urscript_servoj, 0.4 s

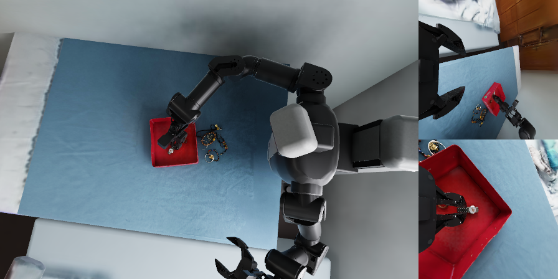R joints -91 -15 100 -69 -84 53 8, 559 25 33, 21 35 -91, 85 -52 0, 13. L joints 25 27 71 -151 -4 78 -95, 267 445 233, 74 -32 -60, -38 -93 3, 92. Camera 348 179 1253, 2 -18 -98, -99 -13 0
servoj([-1.5918, -0.2631, 1.7431, -1.2039, -1.4667, 0.9251, 0.1400]) # right
rq_move(219) # right
servoj([0.4380, 0.4650, 1.2467, -2.6402, -0.0653, 1.3559, -1.6579]) # left
rq_move(0) # left

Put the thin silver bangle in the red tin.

servoj([-1.5852, -0.2607, 1.7452, -1.2035, -1.4658, 0.9222, 0.1318]) # right
rq_move(180) # right
